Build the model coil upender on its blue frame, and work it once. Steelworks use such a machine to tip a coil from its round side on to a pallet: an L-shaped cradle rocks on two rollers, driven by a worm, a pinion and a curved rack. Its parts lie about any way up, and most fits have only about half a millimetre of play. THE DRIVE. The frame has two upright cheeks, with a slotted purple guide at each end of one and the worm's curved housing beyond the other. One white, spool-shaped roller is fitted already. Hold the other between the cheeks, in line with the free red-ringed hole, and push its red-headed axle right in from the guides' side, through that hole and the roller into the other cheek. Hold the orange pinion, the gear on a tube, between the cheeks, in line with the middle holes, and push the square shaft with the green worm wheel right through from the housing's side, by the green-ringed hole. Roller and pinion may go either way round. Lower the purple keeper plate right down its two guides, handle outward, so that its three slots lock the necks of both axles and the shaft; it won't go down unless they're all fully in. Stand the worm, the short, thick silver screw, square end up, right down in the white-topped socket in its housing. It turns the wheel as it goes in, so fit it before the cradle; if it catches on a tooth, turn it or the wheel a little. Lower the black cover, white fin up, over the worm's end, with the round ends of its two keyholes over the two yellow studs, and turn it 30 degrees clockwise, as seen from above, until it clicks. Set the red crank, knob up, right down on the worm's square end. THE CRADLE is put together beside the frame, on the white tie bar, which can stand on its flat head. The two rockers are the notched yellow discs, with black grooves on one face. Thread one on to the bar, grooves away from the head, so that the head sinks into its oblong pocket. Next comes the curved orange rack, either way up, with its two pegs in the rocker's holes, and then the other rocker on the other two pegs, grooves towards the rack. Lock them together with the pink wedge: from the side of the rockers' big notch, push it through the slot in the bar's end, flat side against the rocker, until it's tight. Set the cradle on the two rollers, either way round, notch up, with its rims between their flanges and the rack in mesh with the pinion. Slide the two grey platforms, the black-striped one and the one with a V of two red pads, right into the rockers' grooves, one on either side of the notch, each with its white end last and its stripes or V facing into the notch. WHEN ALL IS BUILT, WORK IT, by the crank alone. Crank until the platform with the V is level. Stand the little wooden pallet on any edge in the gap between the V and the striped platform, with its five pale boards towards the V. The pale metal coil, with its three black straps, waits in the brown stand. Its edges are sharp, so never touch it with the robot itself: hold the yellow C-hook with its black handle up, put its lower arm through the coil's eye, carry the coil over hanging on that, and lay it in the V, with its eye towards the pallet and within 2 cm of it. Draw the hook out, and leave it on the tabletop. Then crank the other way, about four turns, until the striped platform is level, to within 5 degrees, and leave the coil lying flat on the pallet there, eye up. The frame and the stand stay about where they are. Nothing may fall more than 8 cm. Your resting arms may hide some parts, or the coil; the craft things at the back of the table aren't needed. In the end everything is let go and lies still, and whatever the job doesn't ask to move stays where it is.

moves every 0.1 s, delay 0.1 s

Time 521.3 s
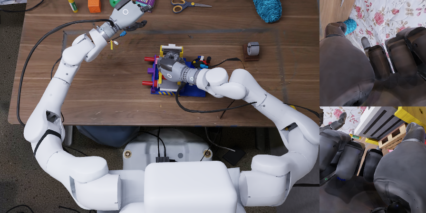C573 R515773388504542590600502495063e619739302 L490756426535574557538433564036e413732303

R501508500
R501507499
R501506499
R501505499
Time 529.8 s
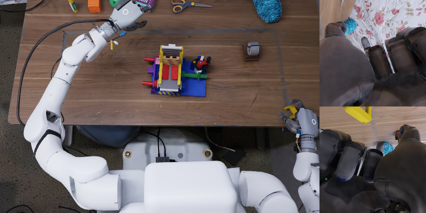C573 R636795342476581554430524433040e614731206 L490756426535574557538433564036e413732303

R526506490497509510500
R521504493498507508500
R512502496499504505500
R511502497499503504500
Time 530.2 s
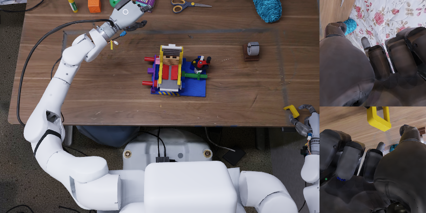C573 R645797339471579554421511440040e613731205 L490756426535574557538433564036e413732303

R511503496499503504500
R512503496499504504500
R509502497499503504500
R507501497499502503500
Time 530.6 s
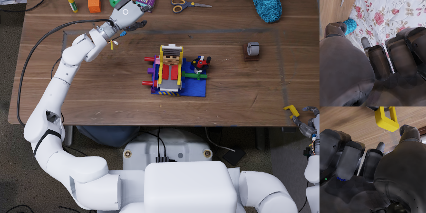C573 R649799337468578554417505444040e613731206 L490756426535574557538433564036e413732303

R507501497500502502500e497504500
R508502497500503503500e496504500
R508502498499503503500
R505500499
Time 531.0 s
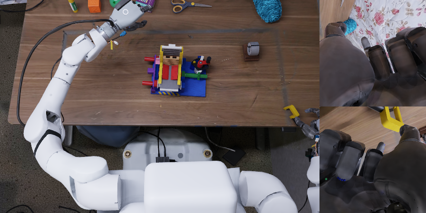C573 R652799336467577554415501447040e613732206 L490756426535574557538433564036e413732303

hold
hold
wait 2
R501515499500499501500
R502530497
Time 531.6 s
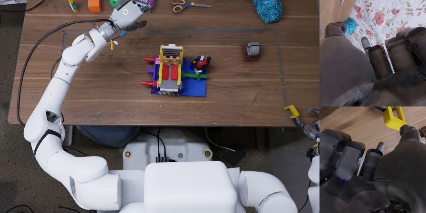C573 R653800336467577554415500448040e613733206 L490756426535574557538433564036e413732303

R501529497500499501500
R498527500
R498529503500499501500
R496526504
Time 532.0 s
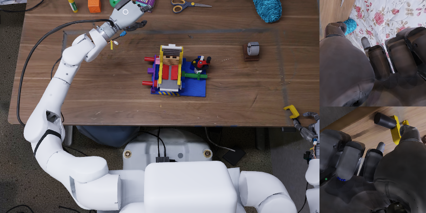C573 R654811335465577554415499447040e613737210 L490756426535574557538433564036e413732303

R496518505
R497508504501499500484
R497503502501499500484
R499501501
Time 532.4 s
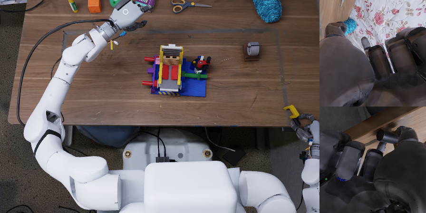C573 R654817336464576554415498447026e613741214 L490756426535574557538433564036e413732303

R498501501
R498501501
R498500501
R498500501500500500476
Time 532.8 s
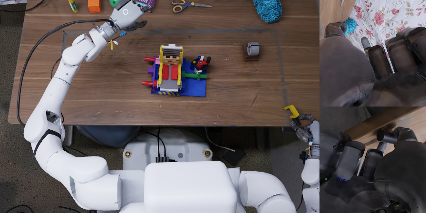C573 R654817336464576554415498447023e613741214 L490756426535574557538433564036e413732303

R498500501500500500476
R499501500500500500487
R499501500500500500487
R499501500500500500487
R499495500
R499489500
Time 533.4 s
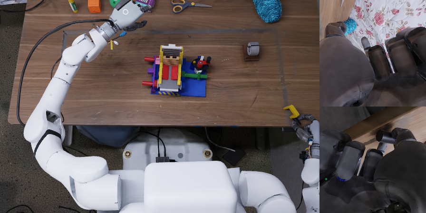C573 R653817336464576554415498447016e613740214 L490756426535574557538433564036e413732303

R500481500
R500478499
R500476499
R500476499
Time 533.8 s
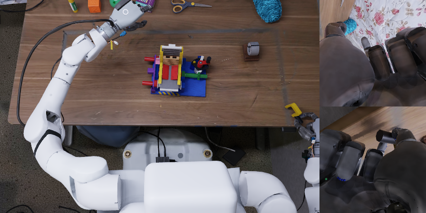C573 R653809336464576554415498447016e613737211 L490756426535574557538433564036e413732303

R500485500
R500495499
hold
hold
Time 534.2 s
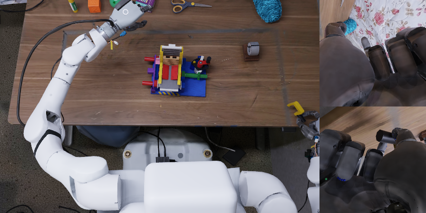C573 R653805336464576554416499446016e614735209 L490756426535574557538433564036e413732303

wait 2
R490494510497493500490
R480489520495486501490
R485487519497488500490
R485489519496488498490
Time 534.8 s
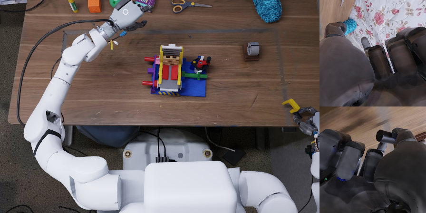C573 R648803340458578546422495438016e618732211 L490756426535574557538433564036e413732303

R480490523494485498490
R486490519497489499490
R488491520497489498490
R483493522495485497490
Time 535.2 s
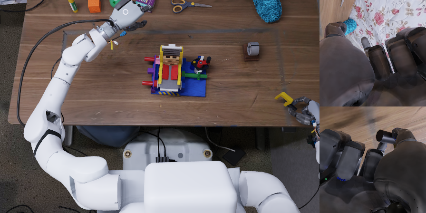C573 R642800347453582533434492426016e625730218 L490756426535574557538433564036e413732303

R479488529495482495490
R481490529495482494490
R482492529495482493490
R482493529495483492490
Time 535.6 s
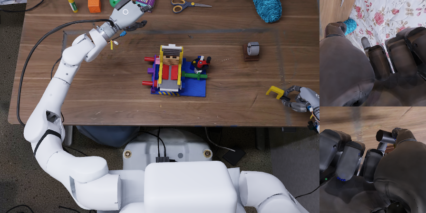C573 R633796356453587515453489413016e634726230 L490756426535574557538433564036e413732303

R482493528496483490490e515493539
R482495528496483489490e513492540
R482494529496485489490
R483494528496485488490
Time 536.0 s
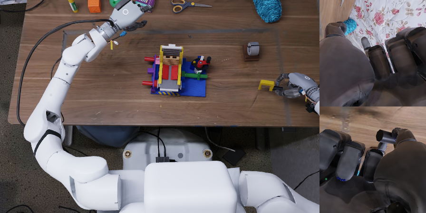C573 R627795365462592501470488405016e639723244 L490756426535574557538433564036e413732303

R484496527496486486490
R484497526497486485490e503494536
R483497526497487484490e501500533
R481493529499489486490
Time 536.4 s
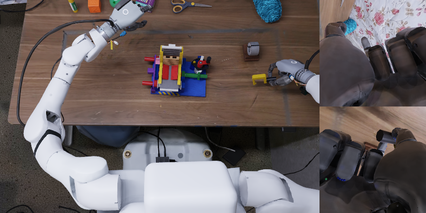C573 R621794375482598489488487402016e642717260 L490756426535574557538433564036e413732303

R482491530500489484490
R484494527499490483490
R483495526500491483490e491524529
R481493529501492483490e487532528
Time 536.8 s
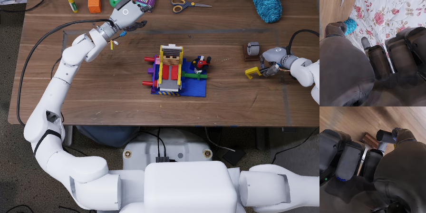C573 R614793386511598486500486401016e641716275 L490756426535574557538433564036e413732303

R477492530502493485490
R479491530503494484490
R481495527502495483490
R480497525502495482490
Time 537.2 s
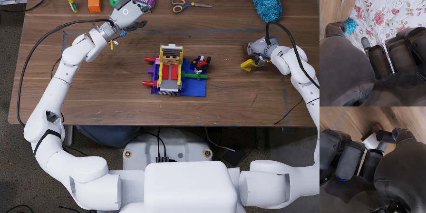C573 R608791396537592491505488401016e635726286 L490756426535574557538433564036e413732303

R481498525503496482490
R481499524504497483490
R483501523504498483490
R485503522504499483490
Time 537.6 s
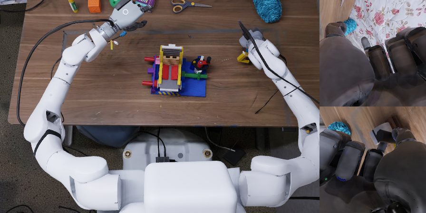C573 R603791406561579498506492401016e628732296 L490756426535574557538433564036e413732303

R489503513502499490490
R490504510502499492490
R497502514504501489490
R492505512503501490490
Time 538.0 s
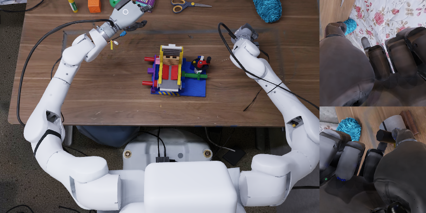C573 R600791412574567502505497400016e621736303 L490756426535574557538433564036e413732303

R495505507501500494490
R497503506501500495490
R499501507502501494490
R496503507502501494490
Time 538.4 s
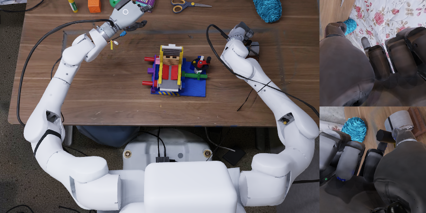C573 R599792415580560503505499400016e616738306 L490756426535574557538433564036e413732303

R497504507502500494490e492500508
R498503507502500494490e493500508
R498502507502501494490
R498502504501501497490
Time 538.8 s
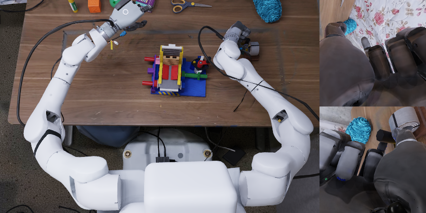C573 R598793418585552504503503400016e612739309 L490756426535574557538433564036e413732303

R499501501
hold
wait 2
R508499501502498500490
R515499501502497500490
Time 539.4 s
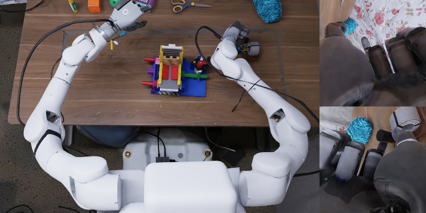C573 R597794419586551504503503400016e611740310 L490756426535574557538433564036e413732303

R520500499
R519499499
R518500500
R519500500
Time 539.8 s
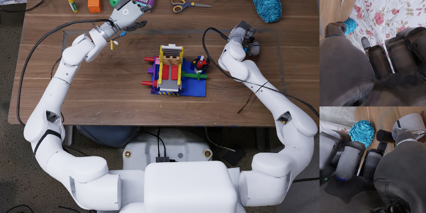C573 R604793419586551507506505400016e616738307 L490756426535574557538433564036e413732303

R518499500
R517497500
R510494500
R504492500
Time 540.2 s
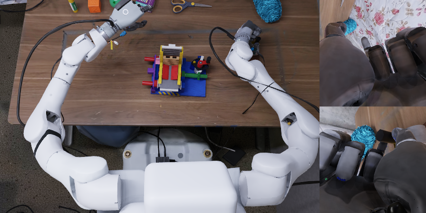C573 R610793420586551507505505400016e618737306 L490756426535574557538433564036e413732303

R500492500
R501493500
R501494500
R501494500
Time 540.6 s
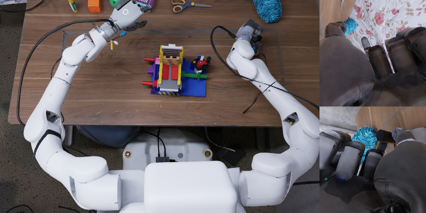C573 R610791419586551507506505400016e619736305 L490756426535574557538433564036e413732303

R501490501
R502486501
R502482502
R502481503
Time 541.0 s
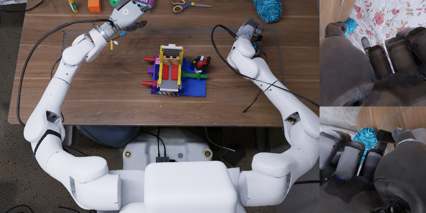C573 R610788419586551507506504400016e620734306 L490756426535574557538433564036e413732303

R501482502
R501482502
R501487502
R502493503
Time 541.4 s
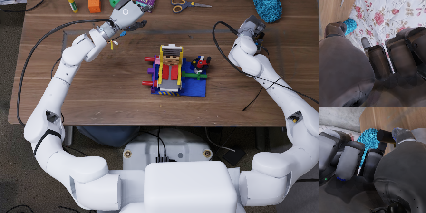C573 R610782419586551507506504400016e621733306 L490756426535574557538433564036e413732303

R502497502
R502497501
R501497501
R501497501
R501497501
R501497501
R501498501
R501498501
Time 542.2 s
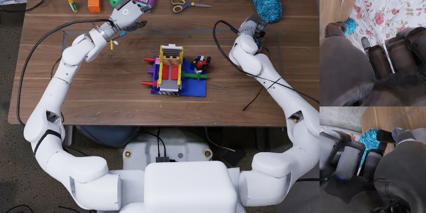C573 R610781419586551507506505400016e622732306 L490756426535574557538433564036e413732303

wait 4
R493493489501497500490
R486487477501494500490
R488490480500495500490
R487490480500495500490
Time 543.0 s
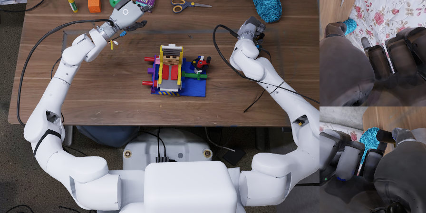C573 R607778414585551512510505401016e625730302 L490756426535574557538433564036e413732303

R484487476500493500490
R486490481500494500490
R486490481500494499490
R482488476500492500490
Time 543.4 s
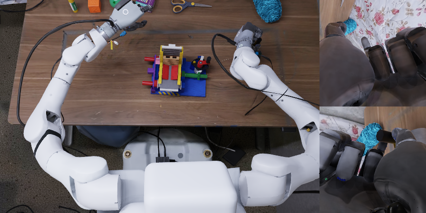C573 R603774407584551518518505402016e630728297 L490756426535574557538433564036e413732303

R485490481500494500490
R484489482500493500490
R480488478500491500490
R483490483501493500490
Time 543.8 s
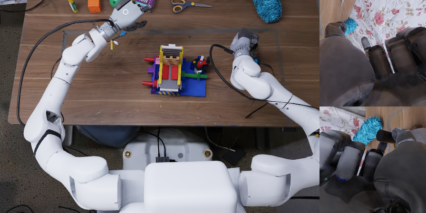C573 R597769399582551526527505404016e634723293 L490756426535574557538433564036e413732303

R482491483500493500490
R477490480500490500490
R481491485500492500490
R480492486500492500490
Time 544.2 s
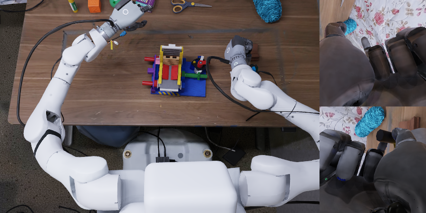C573 R588764390578551537540505408016e638717288 L490756426535574557538433564036e413732303

R475490484500489500490
R479492487500491500490
R479492488500491499490e502498493
R473492486500488500490e502499492
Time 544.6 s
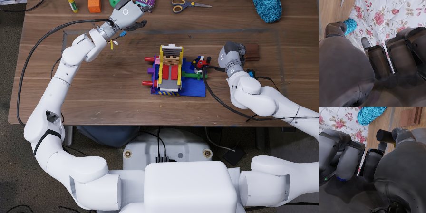C573 R580761385573550546551505414016e640713286 L490756426535574557538433564036e413732303

R477493488501491501490
R479493489501491500490
R472493488500488500490
R477494490500490500490
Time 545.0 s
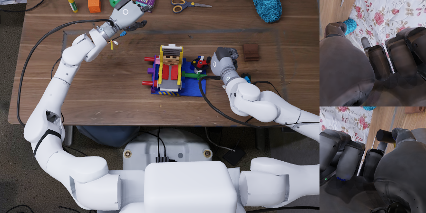C573 R571758380566550556562506422016e641712284 L490756426535574557538433564036e413732303

R478493492500491500490e499507499
R472492490500488499490e497512500
R475493491500490501490
R476493492500490501490
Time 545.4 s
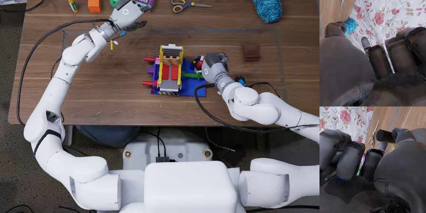C573 R560755375555550566575505434016e640713284 L490756426535574557538433564036e413732303

R471493491501488500490e495516503
R476494493501491500490e494522503
R474494494500490501490
R469494494500487501490
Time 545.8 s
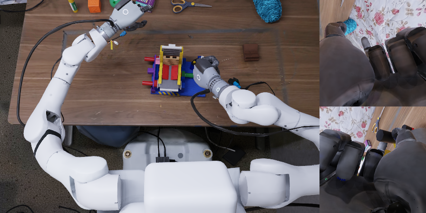C573 R550753371545550574584504446016e639718285 L490756426535574557538433564036e413732303

R475495496500490501490e492517509
R475498499500490500490e489521512
R468498501500487501490
R474498501500490501490
